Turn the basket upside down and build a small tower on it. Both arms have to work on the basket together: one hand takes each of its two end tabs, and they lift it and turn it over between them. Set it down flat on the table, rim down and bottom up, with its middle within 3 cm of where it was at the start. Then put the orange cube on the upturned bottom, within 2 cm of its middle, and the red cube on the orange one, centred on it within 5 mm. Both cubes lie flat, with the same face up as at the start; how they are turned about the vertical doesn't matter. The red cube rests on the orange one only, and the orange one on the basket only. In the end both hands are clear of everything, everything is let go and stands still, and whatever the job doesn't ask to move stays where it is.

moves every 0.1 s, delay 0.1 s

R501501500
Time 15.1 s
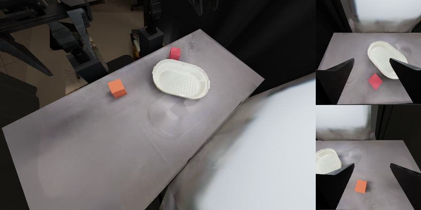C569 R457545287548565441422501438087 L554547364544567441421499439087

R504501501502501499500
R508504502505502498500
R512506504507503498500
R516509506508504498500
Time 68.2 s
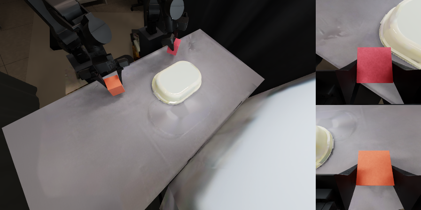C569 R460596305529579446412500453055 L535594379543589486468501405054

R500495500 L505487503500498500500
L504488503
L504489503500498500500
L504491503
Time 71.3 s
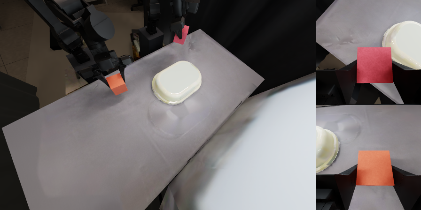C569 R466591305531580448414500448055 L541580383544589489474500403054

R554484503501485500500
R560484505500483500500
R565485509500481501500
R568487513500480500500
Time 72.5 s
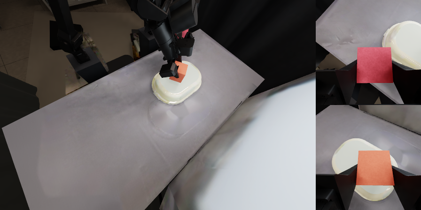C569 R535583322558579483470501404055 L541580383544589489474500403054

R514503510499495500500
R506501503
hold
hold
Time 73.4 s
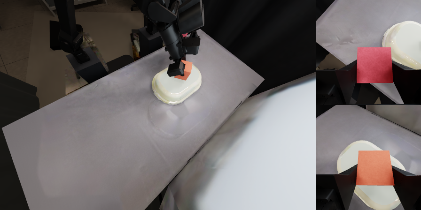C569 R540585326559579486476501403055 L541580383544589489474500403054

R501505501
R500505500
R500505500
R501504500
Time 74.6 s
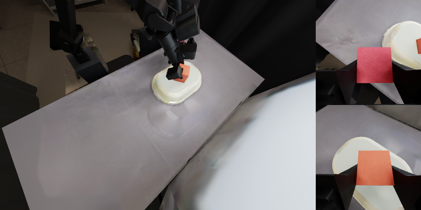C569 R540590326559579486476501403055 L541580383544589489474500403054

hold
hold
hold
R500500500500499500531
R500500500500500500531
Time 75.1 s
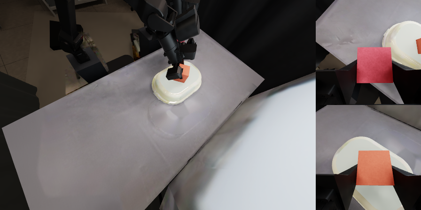C569 R540590326559579486476500403060 L541580383544589489474500403054

R500501500501500500520
hold
hold
hold
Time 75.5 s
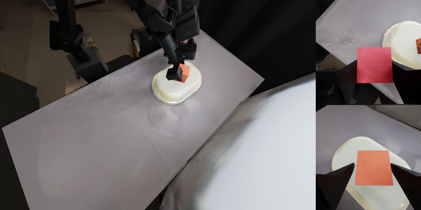C569 R540590326559579486477501403086 L541580383544589489474500403054

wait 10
R500499501
R499497501499500498500
R497495501499500496500
R495492501498500493500
R492490501498500491500
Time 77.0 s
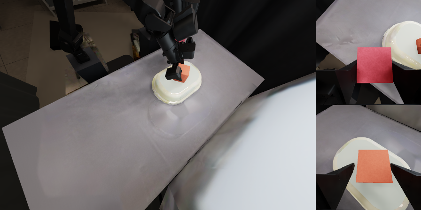C569 R539589326562577486477501403086 L541580383544589489474500403054

R489489502497500490500
R485488503497500489500
R482488504497500488500
R478487505497500487500
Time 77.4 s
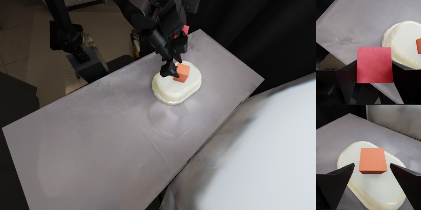C569 R534585327573567483477501403086 L541580383544589489474500403054

R474487506497500486500
R471487506497500486500
R468488507497500486500
R465490507496500486500
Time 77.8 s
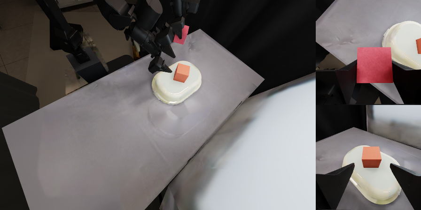C569 R524579329584551481477501403086 L541580383544589489474500403054

R463491508496500486500
R462492508497500486500
R463493509497500487500
R464495508497500488500
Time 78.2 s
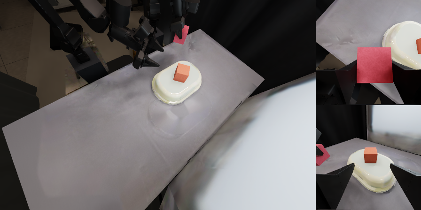C569 R509575333592533479477501403086 L541580383544589489474500403054

R467496507497500490500
R471497506498500491500
R476498505498500493500
R482498504499500494500
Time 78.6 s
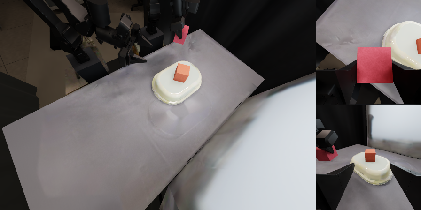C569 R498573335595520478477501403086 L541580383544589489474500403054

R489499502499500496500
R496499501
hold
hold
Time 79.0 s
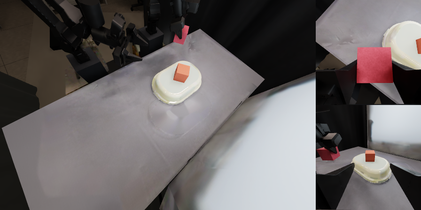C569 R493573336596514478477501403086 L541580383544589489474500403054

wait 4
L500499497501502500500
L501494485501507501500
L502489470501513502500
L502486455501520502500
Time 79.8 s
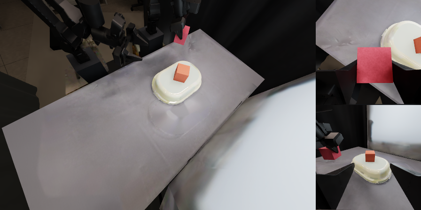C569 R493573336596514478477501403086 L541578379543589487469501405054

L502484444501525502500
L502484437500528502500
L500486433499531501500
L499489432499532500500
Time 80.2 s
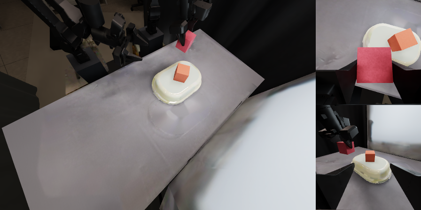C569 R493573336596514478477501403086 L542573356532591474438500421054

L498491434498531498500
L497495441498528498500
L496497451498524498500
L496498463498518498500
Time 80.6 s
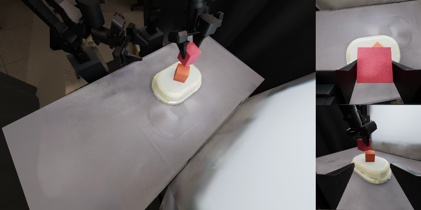C569 R493572336596514478477501403086 L541571331520590461412499452054

L498500478499511498500
L499500491499504499500
L499500498
hold
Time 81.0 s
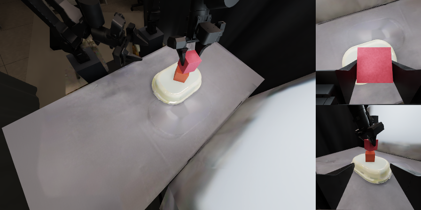C569 R493572336596514478477501403086 L540571323516589458406500465054

hold
hold
L499501501
L499504502
L500504502
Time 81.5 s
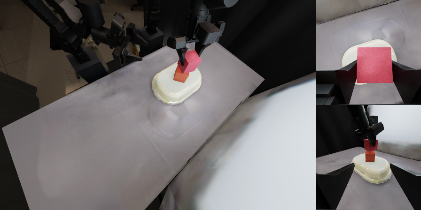C569 R493572336596514478477501403086 L540572324516589457406500465054

L499504502
L499504501
L499504501
L499504502
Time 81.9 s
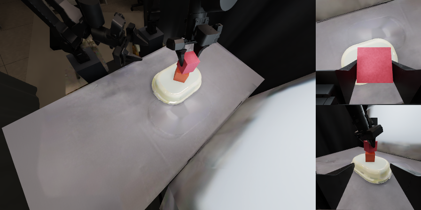C569 R493573336596514478477501403086 L540574324516589457406500465054

L499504502
L500504501
L500503500
L500503500
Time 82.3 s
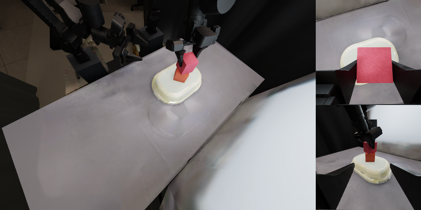C569 R493573336596514478477501403086 L540575325516589457406500465054

L500504500
L500502500
hold
hold
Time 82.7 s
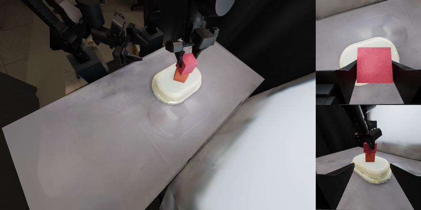C569 R493573336596514478477501403086 L540576325516589457406500465054

hold
hold
L500501500500501500532
L500500500500501500532
L500500500500500500521
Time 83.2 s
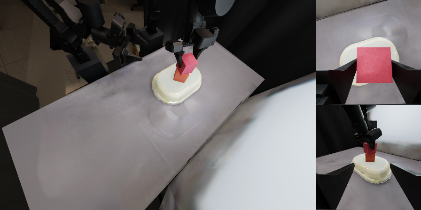C569 R493573336596514478477501403086 L540576325515589457406499465076

hold
hold
hold
hold
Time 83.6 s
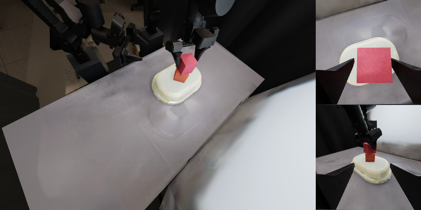C569 R493573336596514478477501403086 L540576325515589457406499465086

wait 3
L499495502
L498490505
L498486507
L497486507
L498487506
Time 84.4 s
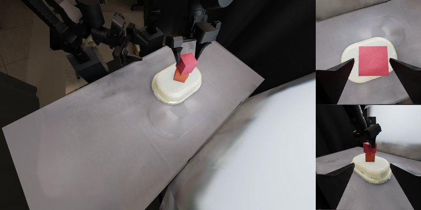C569 R493573336596514478477501403086 L539572327515589457406499465086

L498487506
L498487506
L497487506
L498487507
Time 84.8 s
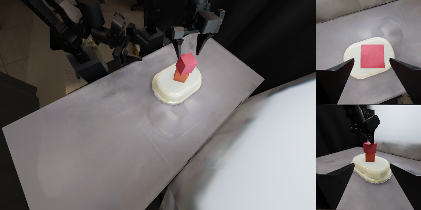C569 R493573336596514478477501403086 L538567329515589457406499465086

L497487507
L497486507
L498487507
L498487507
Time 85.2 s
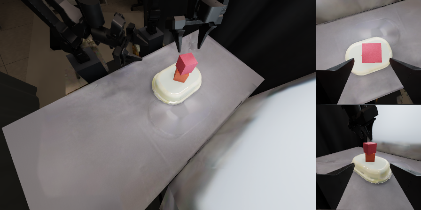C569 R493573336596514478477501403086 L537562332515589457406499465086

L498486507
L498486507
L498486506
L498492504
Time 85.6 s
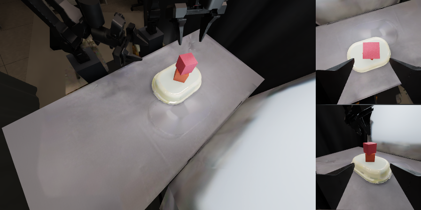C569 R493573336596514478477501403086 L536556334515589457406499465086

L499497501
hold
hold
hold
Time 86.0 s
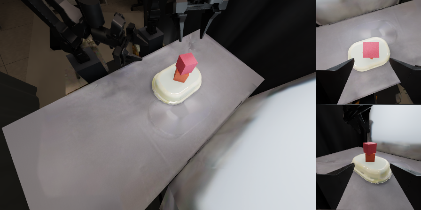C569 R493573336596514478477501403086 L536555335516589457406499465086

hold
hold
hold
hold
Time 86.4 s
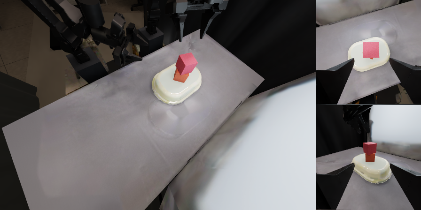C569 R493573336596514478477501403086 L536555335516589457406499465086

hold
hold
hold
hold
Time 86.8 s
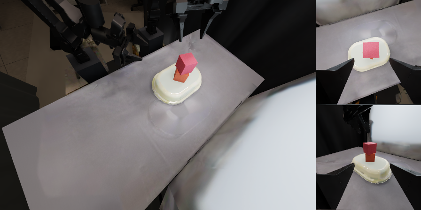C569 R493573336596514478477501403086 L536555335516589457406499465086

hold
hold
hold
hold
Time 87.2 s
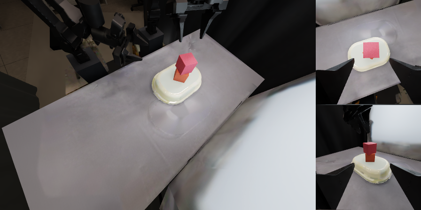C569 R493573336596514478477501403086 L536555335516589457406499465086

done
